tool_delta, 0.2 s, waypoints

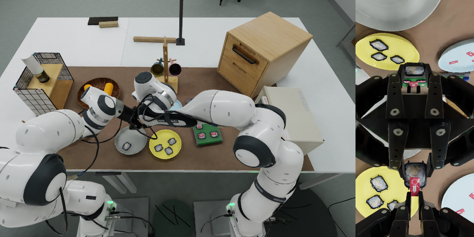R -125 896 546, 0 100 1, -3 -1 100, 13. L -166 920 546, 65 76 1, -3 1 100, 37. Camera 1037, 1 85 53, 100 -2 0

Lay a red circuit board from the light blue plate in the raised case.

R508501511501500500487 L500500500500500500463
